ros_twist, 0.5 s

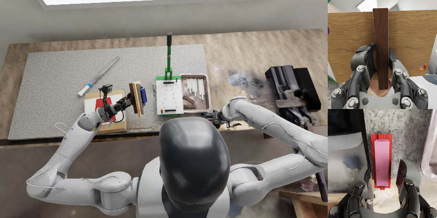R 318 -213 25, 2 34 -94, 100 -4 0, 49. L 394 183 249, 32 -90 28, -54 7 84, 22. Camera 57 57 1015, 34 -1 -94, -6 -100 -1

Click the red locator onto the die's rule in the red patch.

right_twist: {linear: {x: -0.001, y: 0.000, z: -0.002}, angular: {x: 0.00, y: 0.00, z: -0.02}}
right_gripper: {position: 0.021}
left_twist: {linear: {x: 0.000, y: 0.000, z: 0.000}, angular: {x: 0.00, y: 0.00, z: 0.00}}
left_gripper: {position: 0.008}
